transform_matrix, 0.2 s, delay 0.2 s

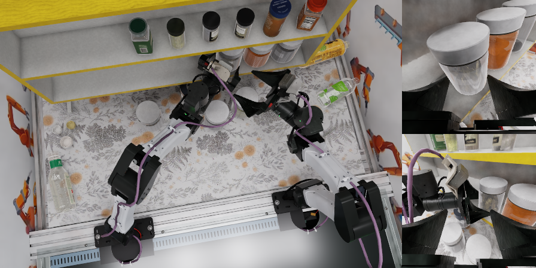R 350 -154 261, 72 66 20, 69 -72 -8, 92. L 464 -121 192, 74 -67 2, -66 -74 -13, 83. Camera 36 42 1130, 22 -4 -98, -18 -98 0
right matrix: -0.088 0.685 0.723 0.350 -0.193 -0.724 0.662 -0.154 0.977 -0.081 0.196 0.261; gripper: 0.092
left matrix: -0.105 -0.660 0.744 0.464 -0.082 -0.740 -0.667 -0.121 0.991 -0.131 0.023 0.192; gripper: 0.083

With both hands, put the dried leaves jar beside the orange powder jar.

right matrix: -0.089 0.685 0.723 0.350 -0.193 -0.724 0.662 -0.154 0.977 -0.080 0.196 0.260; gripper: 0.091
left matrix: -0.109 -0.656 0.747 0.463 -0.085 -0.742 -0.665 -0.121 0.990 -0.135 0.025 0.194; gripper: 0.094
